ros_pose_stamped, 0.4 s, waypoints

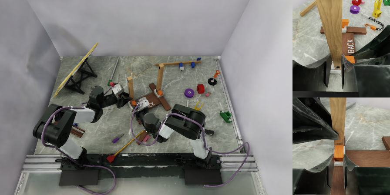R 297 37 80, 87 48 -6, 48 -87 0, 18. L 326 66 125, 46 -87 -15, -88 -47 1, 20. Camera -180 -11 963, 51 -2 -86, -1 -100 1
right_pose: {position: {x: 0.2975, y: 0.0370, z: 0.0802}, orientation: {x: -0.705, y: -0.183, z: -0.664, w: 0.170}}
right_gripper: {position: 0.0179}
left_pose: {position: {x: 0.3259, y: 0.0658, z: 0.1249}, orientation: {x: 0.652, y: -0.388, z: 0.556, w: 0.340}}
left_gripper: {position: 0.0198}

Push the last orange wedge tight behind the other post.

right_pose: {position: {x: 0.2993, y: 0.0393, z: 0.0747}, orientation: {x: -0.710, y: -0.183, z: -0.659, w: 0.170}}
right_gripper: {position: 0.0000}
left_pose: {position: {x: 0.3277, y: 0.0677, z: 0.1240}, orientation: {x: 0.655, y: -0.386, z: 0.561, w: 0.328}}
left_gripper: {position: 0.0000}
